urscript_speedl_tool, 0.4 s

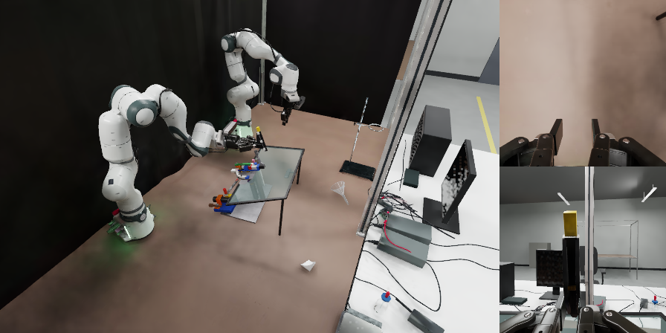R 47 753 1196, 94 -8 -34, -34 0 -94, 16. L 224 840 1602, -4 100 3, -45 1 -89, 36. Camera 1122, 0 60 80, 100 0 0

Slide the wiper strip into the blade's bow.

speedl(in_tool([0.001, -0.001, 0.000, 0.00, 0.00, 0.00]), a=5) # right
rq_move(255) # right
speedl(in_tool([0.000, 0.000, 0.000, 0.00, 0.00, 0.00]), a=5) # left
rq_move(153) # left
